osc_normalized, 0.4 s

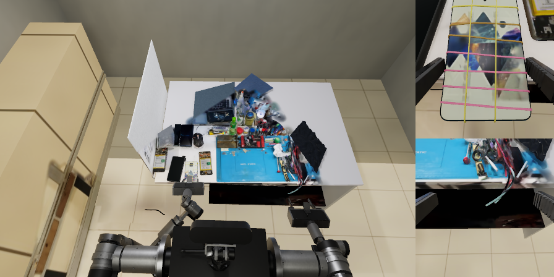R 318 -408 132, 80 -2 -61, -1 -100 3, 92. L 462 152 17, 66 2 -75, 4 -100 0, 76. Camera -92 19 1346, 53 3 -84, 3 -100 -1

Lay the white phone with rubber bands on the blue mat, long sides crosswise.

[0.000, 0.000, 0.000, 0.000, 0.000, 0.000, -1.00, -0.012, -0.026, 0.098, 0.001, 0.000, -0.002, 0.23]
